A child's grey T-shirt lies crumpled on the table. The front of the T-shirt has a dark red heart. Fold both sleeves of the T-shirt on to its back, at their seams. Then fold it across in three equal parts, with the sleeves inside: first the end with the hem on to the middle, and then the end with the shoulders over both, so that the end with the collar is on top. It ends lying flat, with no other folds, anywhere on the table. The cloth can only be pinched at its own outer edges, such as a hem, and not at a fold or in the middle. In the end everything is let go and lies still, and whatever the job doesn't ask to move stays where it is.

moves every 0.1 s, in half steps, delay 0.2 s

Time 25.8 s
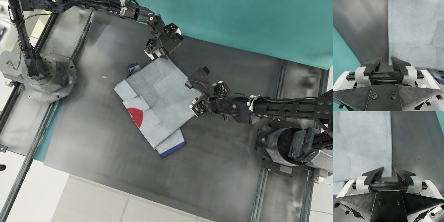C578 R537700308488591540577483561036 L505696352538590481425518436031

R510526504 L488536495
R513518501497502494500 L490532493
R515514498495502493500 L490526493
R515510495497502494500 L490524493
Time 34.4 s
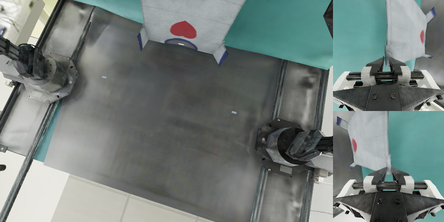C578 R545577348486557581517421559012 L489578364558555560483580443012

hold
hold
hold
hold
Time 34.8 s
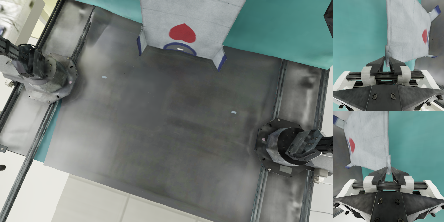C578 R545577348485557581517421559012 L489578364558555560483580443012

hold
hold
hold
hold
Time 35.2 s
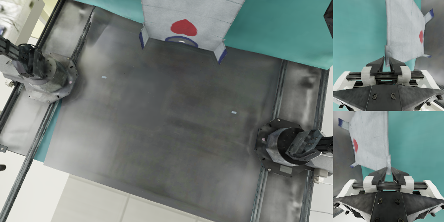C578 R545577348485557581517421559012 L489578364558555560483580443012

hold
hold
hold
hold
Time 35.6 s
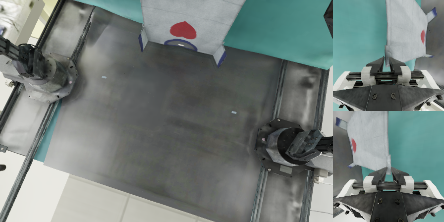C578 R545577348485557581517421559012 L489578364558555560483580443012

hold
hold
hold
hold
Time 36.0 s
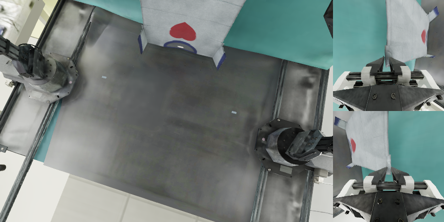C578 R545577348485557581517421559012 L489578364558555560483580443012

hold
hold
hold
hold
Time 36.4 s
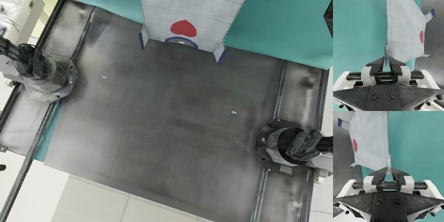C578 R545577348485557581517421559012 L489578364558555560483580443012

hold
hold
hold
hold
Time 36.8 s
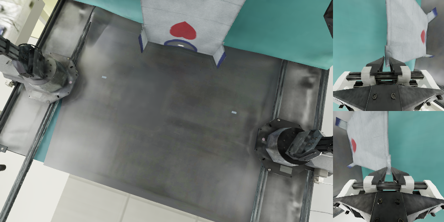C578 R545577348485557581517421559012 L489578364558555560483580443012

hold
hold
hold
hold
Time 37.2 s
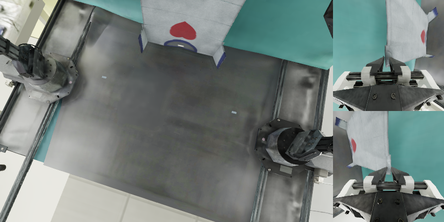C578 R545577348485557581517421559012 L489578364558555560483580443012

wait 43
R498500490497500503490 L497500492497500500490
R495500479493500502490 L496500480493500502490
R492504455485500505490 L495504458485500505490
R489506438479500508490 L494506438479500505490
R491518424475500510490 L499522424475502507490
R498524419474500511490 L502532421473502508490
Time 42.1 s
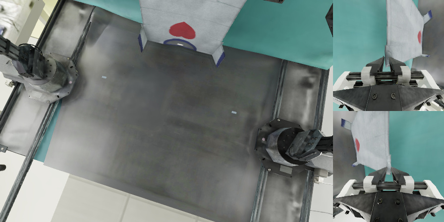C578 R544578343485563576518426565012 L487578359557560556482576437012

R504518433481500509490 L504530436478502507490
R508524434479500508490 L505534437478500507490
R508534429476500508490 L504538433476500508490
R507534430478498507490 L504538433479502508490
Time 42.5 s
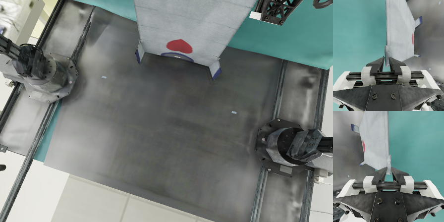C578 R543583332482572567523437574012 L487583347555570547479565427012

R505536426478498507490 L505540432476502508490
R506540425475498507490 L504544428473502508490
R507536433478498507490 L504544436478502510490
R505536432476500508490 L505544432476502511490
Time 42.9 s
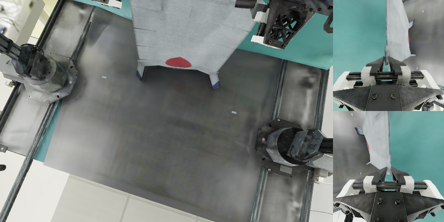C578 R543589320478580556525449582012 L488589336552578535477553418012

R506538425473500508490 L504546428475502513490
R504530439478498507490 L503538440481502509490
R503532438476498505490 L500538438479502508490
R504538430473498506490 L501546431476502511490
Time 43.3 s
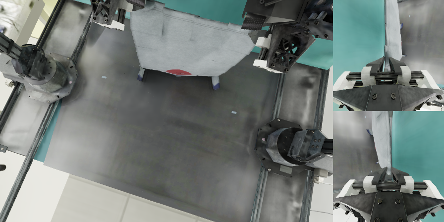C578 R544595309474585545528462588012 L488595325549584524475540412012

R503532438479498505490 L501538439481502509490
R498536436479498505490 L497544438481502509490
R493544434479498505490 L491550435481502509490
R491544435479498505490 L488548435481504509490
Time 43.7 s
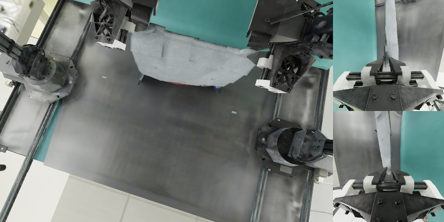C578 R544600299470589534530474592012 L488601315546588514474528407012

R487548434480496504490 L484548434480504507490
R483552433480498504490 L480548433480502507490
R481556429480498504490 L474548430482502505490
R488538448486496504490 L479530451487504502490
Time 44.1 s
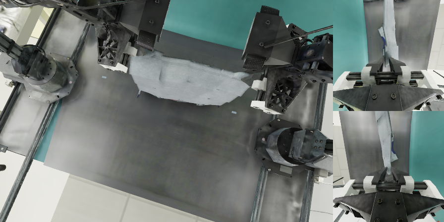C578 R542608288467591524531487594012 L487610304541591503473515405012

R488538451486496504490 L479530454486504504490
R487546445483500504490 L478536447483500504490
R483554433480498504490 L474546436482502505490
R488536451486496504490 L479530451486504504490
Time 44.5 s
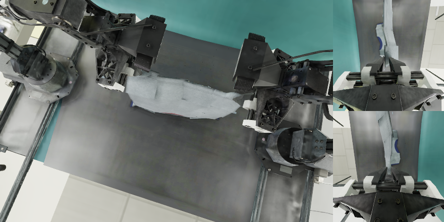C578 R539616279464592516531496595012 L485617296539592496473507404012

R489538452492496500490 L479530451490502502490
R487546445494500500490 L479538449494500500490
R483556433494498500490 L473548435494504500490
R489540452 L478532453
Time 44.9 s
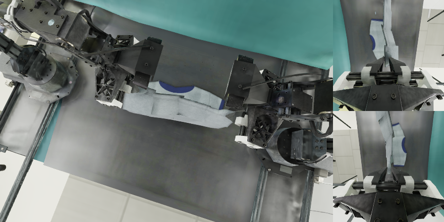C578 R536623271463592510531503595012 L482624287537592490474500403012

R489540458508496497490 L481532458506504497490
R489550455517498494490 L481540456515500495490
R486560438521496492490 L476552443522502493490
R489546458515496492490 L481544456517504496490
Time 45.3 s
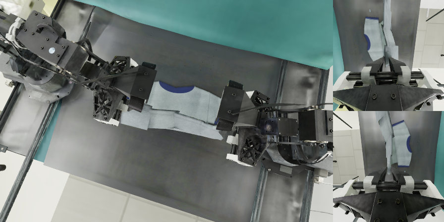C578 R534630262462592512531500595012 L479631279539592492474502403012

R491546462518496492490 L484546461520504496490
R487554461522500490490 L485552460524502495490
R486564444526496489490 L480564447528502496490
R491544459519496491490 L482546460520504496490
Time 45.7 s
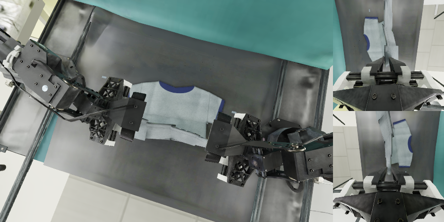C578 R531637254465591522531489594012 L477638271542591502474514404012

R490544464518498492490 L483544463517504496490
R488552462520500493490 L485550462518502495490
R485562448521498492490 L478562450522502496490
R493544464515496492490 L480544463515502498490
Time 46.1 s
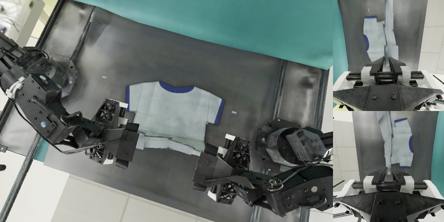C578 R528645246469590532530478593012 L475646264545588512475525407012

R491542465511498494490 L481542464511502499490
R484546461510500498490 L484544461510500498490
R479554449510498498490 L481554450510500498490
R485536460507498498490 L482536460507502498490
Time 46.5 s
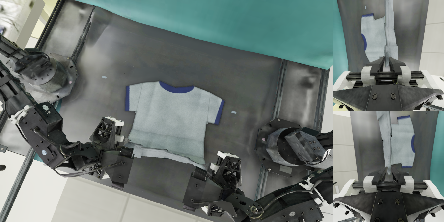C578 R526654239472588538529470591012 L472655256546587518475533409012

R487534461507498498490 L484534461506502497490
R482542457506500500490 L485538457506502497490
R479552446507498498490 L479550446507502495490
R487532461 L482532460506502497490
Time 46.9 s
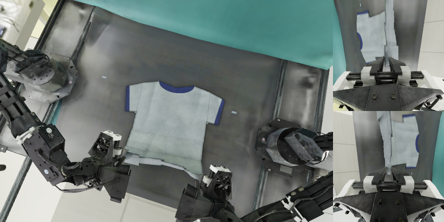C578 R523663232473587541528466590012 L469663249546586522475536410012

R485532462508498500490 L482532460507502498490
R481540458510500498490 L484538458510500495490
R484540458510500498490 L482538460510500495490
R484542455513500498490 L478540453513504495490
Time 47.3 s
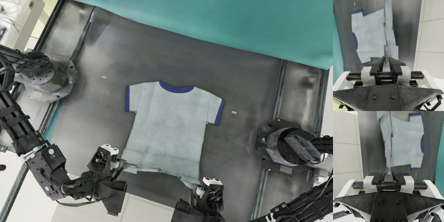C578 R520671224474586544527462589012 L466671241548584525475540412012

R484540455515500498490 L481540453513502495490
R488530465513500498490 L484530464510500495490
R490524469510500498490 L486524468510500495490
R489520474508500500490 L487518472510500495490
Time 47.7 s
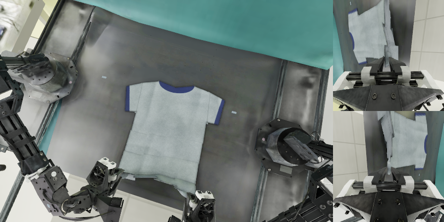C578 R517679216475583550525455586012 L463680234549582530475547415012

R492518476508500500490 L489516474507500495490
R495512479508500500490 L489512476506502497490
R495508482507500501490 L491508481506500497490
R497500489 L492502488
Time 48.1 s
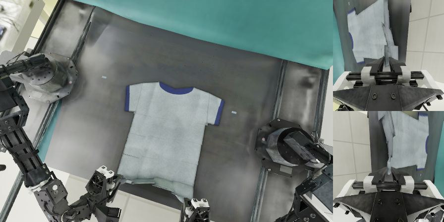C578 R515684212477581554525451584012 L462684229551579534475551418012

R498498490 L492500488
R497500489504502501490 L491504489504500498490
R497502489 L491506489
R499500489506500500490 L491504486504502498490
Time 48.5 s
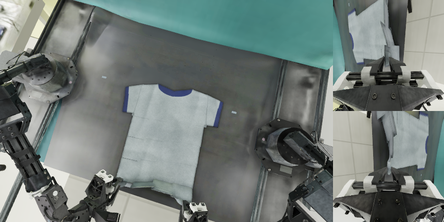C578 R514686210477580556525450583012 L461686227551578536476553418012

R498498490 L491500489
R500494494 L492496490
R501490499 L496492496
R501488499 L497490497
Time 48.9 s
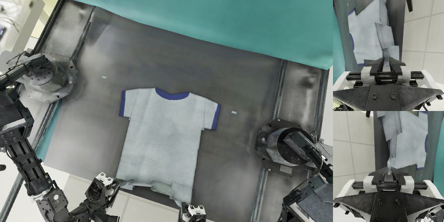C578 R514688209477579557524448582012 L460688226551577537476554420012

R501490499 L497488497
R501490499 L499490499
R500490500 L499490499
R501492499 L497492497
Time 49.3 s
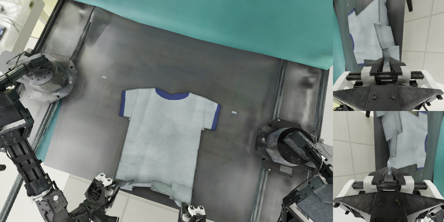C578 R514688209477579557524447582012 L460688226552577537476555420012

R501494499 L499494499
R500494500 L500494497
R500494500 L500494500
R497494500 L500494500
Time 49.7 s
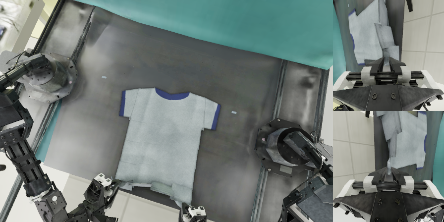C578 R514687209477578558524447581012 L460688226552577537476555420012

R499494499 L503494500
R500496500 L500496500
R499494499
R499496499 L501496499
L501496499
L500496500
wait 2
